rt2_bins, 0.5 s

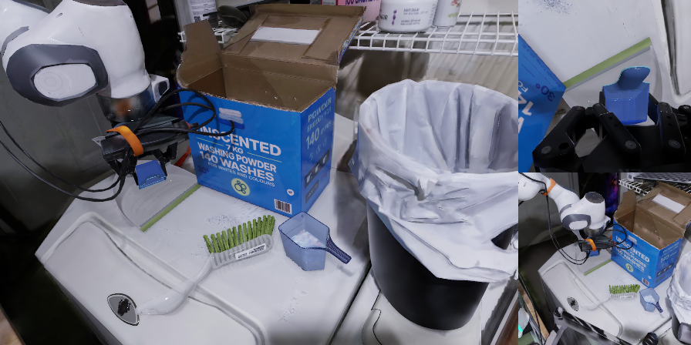R 449 26 92, 7 20 -98, -91 41 2, 55. Camera 195 -501 443, 62 54 -57, 61 -79 -8

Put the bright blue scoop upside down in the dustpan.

0 144 148 112 178 106 78 210
